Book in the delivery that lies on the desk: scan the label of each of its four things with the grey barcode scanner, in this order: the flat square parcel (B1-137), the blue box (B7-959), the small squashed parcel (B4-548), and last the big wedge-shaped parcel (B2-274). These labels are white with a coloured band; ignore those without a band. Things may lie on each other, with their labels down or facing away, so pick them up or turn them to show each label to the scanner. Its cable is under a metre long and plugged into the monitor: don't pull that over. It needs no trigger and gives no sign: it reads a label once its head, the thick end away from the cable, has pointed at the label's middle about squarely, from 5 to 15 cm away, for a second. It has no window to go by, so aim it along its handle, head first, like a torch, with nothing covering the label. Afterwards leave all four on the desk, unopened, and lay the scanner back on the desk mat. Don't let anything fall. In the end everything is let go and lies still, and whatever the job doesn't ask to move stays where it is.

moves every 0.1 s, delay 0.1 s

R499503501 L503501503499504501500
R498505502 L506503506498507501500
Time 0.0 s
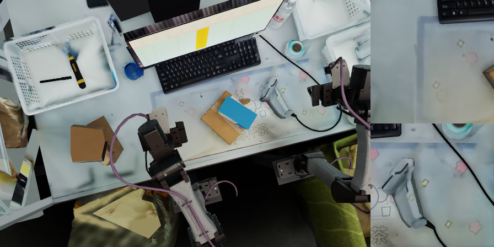C587 R616735293489590543597501523090 L482732258489588547597499524090

R495513504500498500500 L514507513496517503500
R493518505501496500500 L522510520494526504500
R490524506502495500500 L532513526492536506500
R489524508503494501500 L538513528492543507500
R487523508505493501500 L545515526492547507500
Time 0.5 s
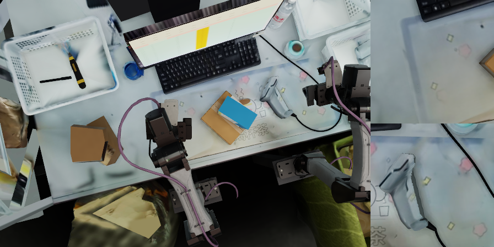C587 R614745293488591539597501526090 L491737266499591541599505491090

R486523509506493501500 L547516523493549507500
R485523507506492501500 L550517518493549506500
R485523506506492502500 L552517516493550506500
R485522505507492502500 L554517512494550505500
R485523504507492502500 L555518510494550504500
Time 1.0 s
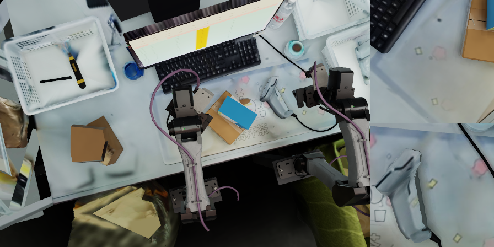C587 R610759294486591539595501532090 L511745276512595527574509434090

R484522503506492502500 L556520505494550503500
R485522502506492502500 L556521502494550503500
R485523501506492502500 L558522497494551502500
R486523499506492502500 L559522494494551501500
R486522498506492502500 L558523490494550500500
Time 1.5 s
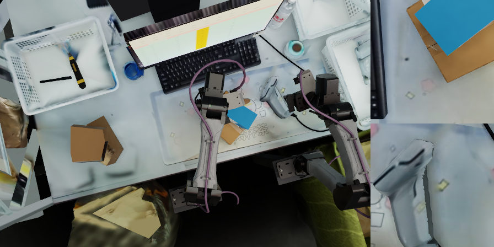C587 R606772292483591539592501539090 L534754279519598510519507402090

R486522497506492503500 L558524486494550500500
R486522495506492503500 L557530482493549499500
R486522494506492503500 L556534479493547499500
R487519495506492502500 L544538480494537498500
R488516496506493502500 L532540483495527498500
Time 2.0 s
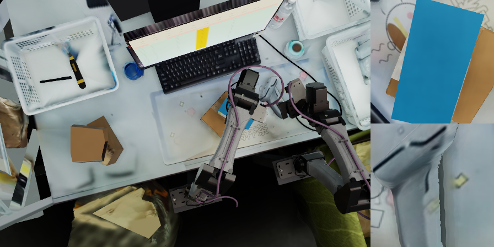C587 R603785287480590538589501545090 L557767275518598493460501409090

R490509498506494502500 L517533487496516498500
R492504500505495503500 L509526491496509498500
R493498502505496503500 L505516495497504498500
R494497503504496502500 L504510495497502498500
R495496501503497502500 L503506493496501499500
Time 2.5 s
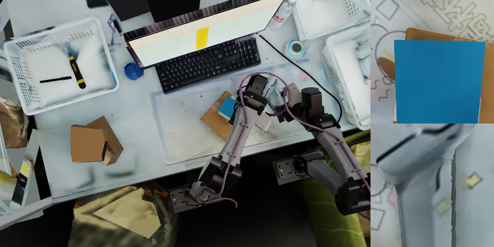C587 R602788286478588541588500548090 L561775274518598492448502414090

R495497500502497502500 L502505491495501499500
R496497499501497502500 L501505490494501499500
R496498499501497501500 L501505490494501500500
R496498499501497501500 L501505490494501500500
R496498499 L501505490494501500500
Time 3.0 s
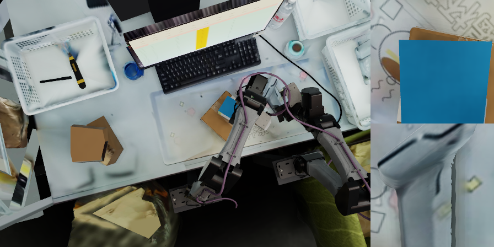C587 R602788287477588541587500549090 L561775274518598492448502415090

R497498499 L501505490494501500500
R496498499 L501505490494501500500
R496498499 L501504490494501500500
R496498499 L500503492496501500500
R496498499 L500501494
R496498499 L500500495
R497498499 L500500496
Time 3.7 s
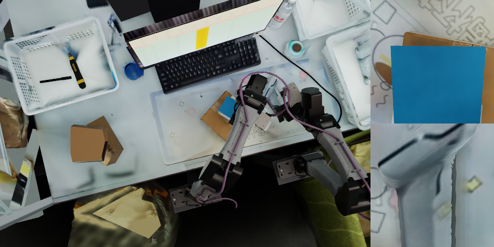C587 R601788287477588541587500549090 L561776273518598489448500415090

R498498499 L500500496
L500500496
L500500496
L500500496
L500500496
L500500496
L500500496
L500499497
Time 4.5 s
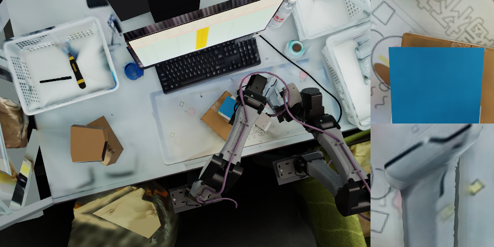C587 R601788287475587542586500551090 L561777272518598488447499415090

L500499498
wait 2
R500503500 L501500498
R500505501 L502502498
R500511502 L505507497
R499515504 L507511498
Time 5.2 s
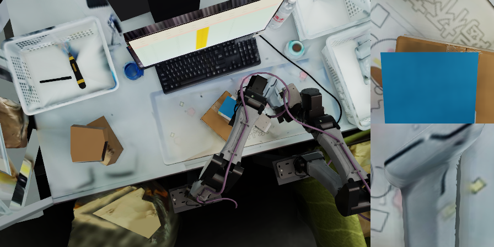C587 R601789286475587542586500551090 L561778270517598486447497416090

R499522505 L508517499
R499526506 L508521501
R498527506 L508521504503499498500
R498525506 L508520505503498498500
R498521506503500501500 L507514506503498498500
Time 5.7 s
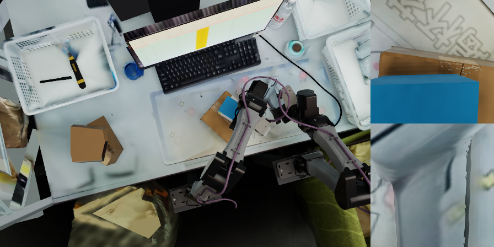C587 R601800285476589539586501551090 L563786267517597485445496416090

R498518507503500501500 L506512506503498499500
R498513507503500501500 L505507506502498499500
R498509506503500501500 L503505506
R499504505 L502503505501498499460
R499502504 L502503505501498499460
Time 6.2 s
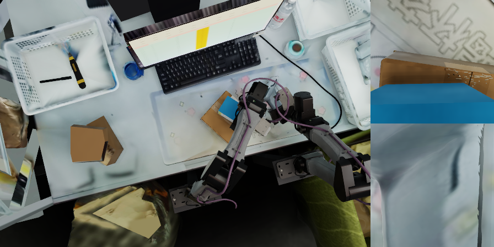C587 R601805286475588541586500551090 L564788268518597486445498416070

R499502503 L501503504501498500460
R500502502 L500503503500498500460
R500503501 L500503503500498500460
R500503500 L500502503500498500460
R500503500499500500460 L500502503
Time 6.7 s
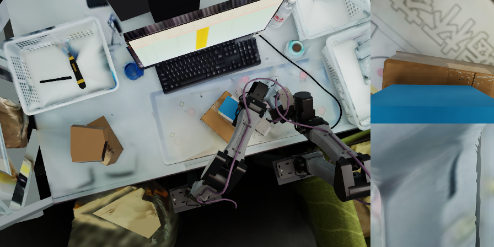C587 R600805287475587542586500551090 L565788268518597487445499416065

R500503500499500500460 L500503503
R500503500499500500460 L500502503
R500503500499500500460 L500502503
R500503500499500500460 L500503503
R500503500499500500460 L500502503
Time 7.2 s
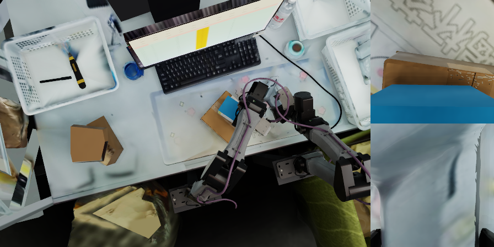C587 R600805287475587542586500551066 L565788268518597487445499416065

R500503500 L500502503
R500503500 L500502503
R500503500 L500502503
R499503499 L500502503
R499503499 L500499503
R500503499 L500495503
R500503500 L500484505500497499490
R500503499 L500473508500495498490
R500500500 L498464523500483493490
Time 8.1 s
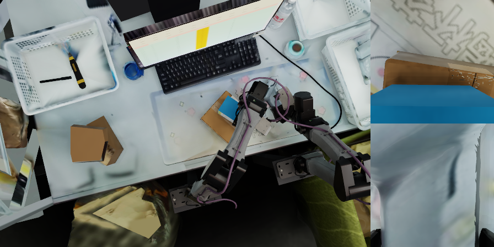C587 R600805287475587543586500551066 L565787269518597486447498416065

R500497500 L495459537500472488490
R499486501 L488462550498462483490
R498476501 L485468555496458480490
R490460502493504505490 L483469557495458478490
R482446505490508511490 L482467559496458476490
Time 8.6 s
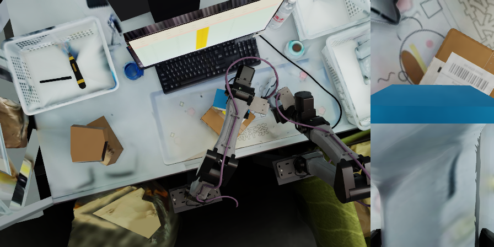C587 R600801286475588540586501551066 L558776286539592495488500401065

R469441503481513519490 L478461562497458473490
R461443494473518524490 L472456563498458471490
R457450484465521525490 L470454559499463471490
R456457478459523525490 L469454554500467473490
R458460474455524522490 L479460540501477478490
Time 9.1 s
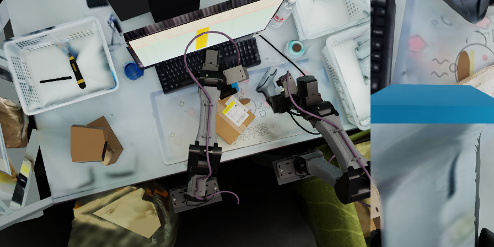C587 R586778290458587524589534531066 L543767307561578516540488409064

R459460472454525520490 L488466529502484482490
R461460472453525518490 L497473518504492488490
R462460470452525516490 L503477512505497492490
R464461471450525513490 L504479511506499495490
R464461471449524511490 L504480510507500496490
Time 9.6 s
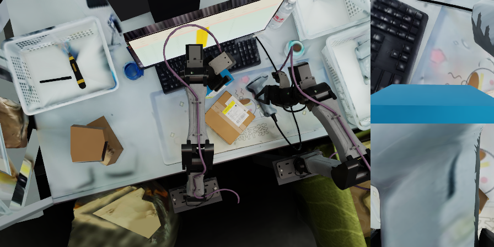C587 R571765285442581495581557483066 L539763312566571523552479417064

R465462471448524508490 L503481510507500497490
R467463471447523506490 L502482509507500497490
R468464472446522503490 L502482509508501497490
R469464473445522501490 L502482509508501497490
R472466475448520500490 L502482509508501497490
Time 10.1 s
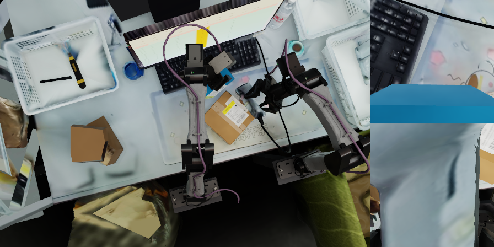C587 R558754281432567471566540437066 L539763312567571523552478417064

R475467476451518498490 L503482509508501497490
R482472480459514498490 L503482509508501497490
R487476483467510498490 L502482509508501498490
R493481485476507499490 L502483509508501498490
R496484487483504499490 L502483509508501498490
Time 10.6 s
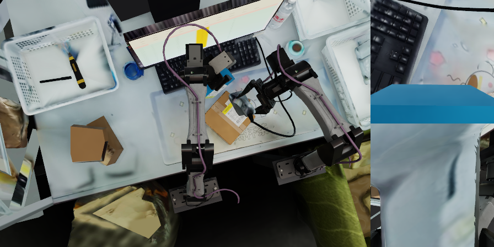C587 R551749278427555459555511417066 L539763312567571523552478417064

R497486489487503500490 L502483509508501498490
R498487490489502500490 L502483509508501498490
R498487490490501500490 L502483509508501498490
R498488490491501500490 L501483508507501498490
R498488490491501501490 L501485506506500498490
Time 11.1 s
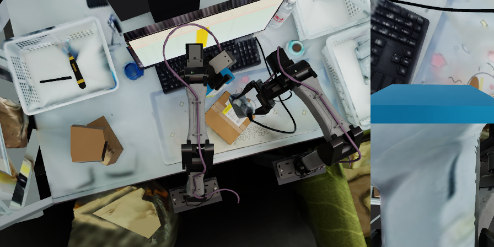C587 R551748277427554458554508416066 L539761314568569525551480417064

R498488490491501501490 L501490503504500499490
R498488491491501501490 L501494501
R498489491491501500490 L500494500
R498489491491501500490 L500494500
R498489491491501500490 L500494500
R498489491492501500490 L500495500
R498489491492501500490 L499495500
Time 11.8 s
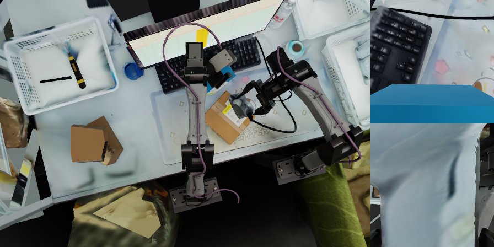C587 R551748277427554458553507416066 L539760315568568526551482416064

R499490491492500500490 L500495500
R499491492493500500490 L500494500
R499492492493500500490 L500495499
R499492493494500501490 L500494500
R500493493494500500490 L500495500
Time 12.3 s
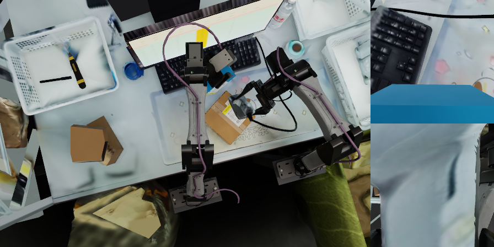C587 R551747277427553457553506416066 L539760315568568526551482416064

R500493493494500500490 L500495500
R500493493494500500490 L500494500
R499493493495500500490 L500494500
R499493493495500501490 L500494500
R499493493495500501490 L500494500
R499493494495500501490 L499495500
R500493494495500500490 L499495500
R500493494495500500490 L500495500
R500493494495500500490 L501495499
R500493494495500500490 L500495499
R500493494495500500490 L500495499
R499494494496500501490 L500495499
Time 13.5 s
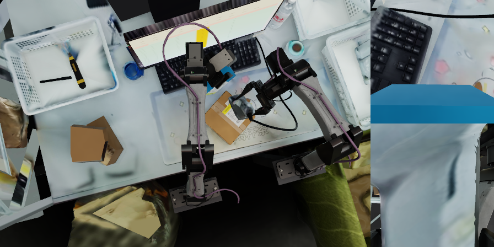C587 R551746276427552456553504416066 L539760315568568527551482416064

R499496495497500501490 L500495499
R499498496 L500495499
R500499498 L500495499
R500499498 L500495499
R500499498 L500495499
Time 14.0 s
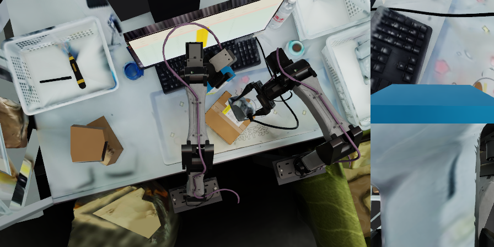C587 R550746275426550455553503416066 L539760315568568527551482416064

R500499498 L500495499
R500499498 L500495499
R500499498 L500495499
L500496499
L500495499
L500495499
L500496499
L500495499
L500496499
L500496499
L500496499
L500495499
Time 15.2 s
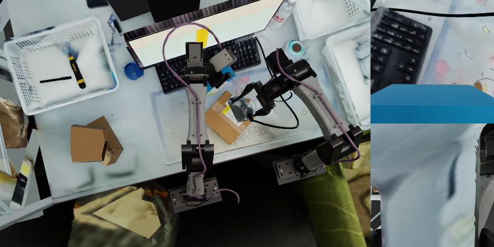C587 R550746275426550455553502415066 L539760315568568527551482416064

L501495499
L500496499
L500496499
R501501497503499500490 L500496499
R501502494506497501490 L500496499
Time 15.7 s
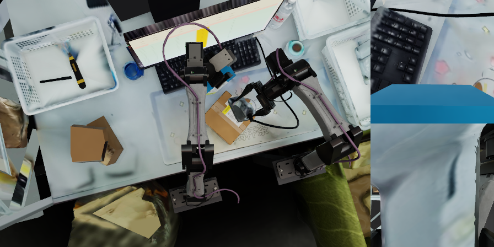C587 R550746275426550455553502415066 L539760315568568527551482416064

R502504487516493503490 L500496499
R502505483527490506490 L500496499
R504508480539486509490 L500496499
R504511482546483511490 L500496499
R503515487551483512490 L500498499
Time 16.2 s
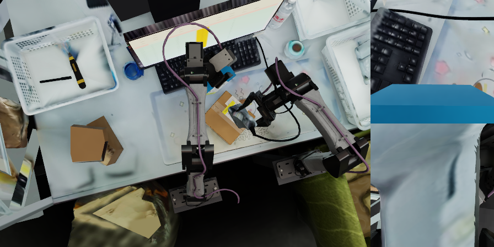C587 R552748263429555457563523425066 L539759315568568527551482416064

R501517492553483513490
R501518497555483514490
R499515501556484515490
R498514505557485515490
R496511508557486516490
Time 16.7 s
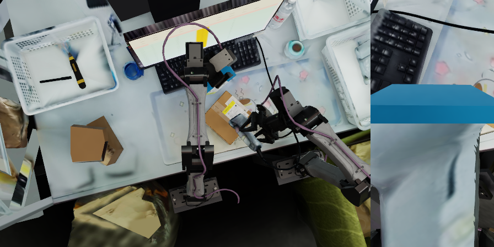C587 R556756250428563472569563464066 L539759315568568527551483416064

R494507512555488516490
R493504516552491516490
R491498520543494514490
R490493523536497512490
R488488525527499510490
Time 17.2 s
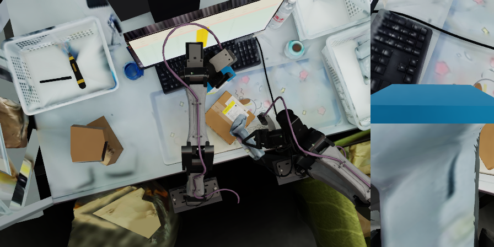C587 R558762246422562489561579507066 L539759315568568527551483416064

R488488523521501508490
R489488522517502507490
R491488520515502506490
R491488519514502506490
R491488519513502506490
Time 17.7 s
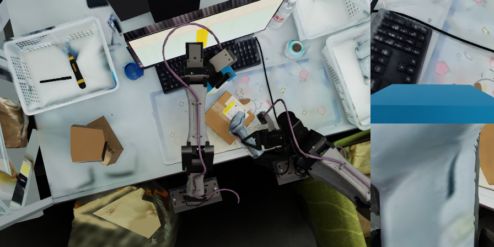C587 R558762247421561491560579511066 L539759315568568527551482416064

R492488519513502505490
R492488519513502505490
R492488519513502505490
R492489519513502505490
R492488519513503505490
R492488519513503505490
R492488519513503505490
R492488518512502505490
